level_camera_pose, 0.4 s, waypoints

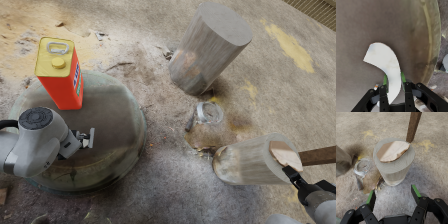R 640 438 21, 57 71 41, 59 -1 -81, 88. L -203 787 158, 0 100 0, 18 0 -98, 34. Camera 1028, 29 85 44, 95 -32 0
R660609255557571541559499419088 L449697289500600500518500402034

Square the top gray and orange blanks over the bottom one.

R660609255557571541559500419088 L449697289500600500520500402050
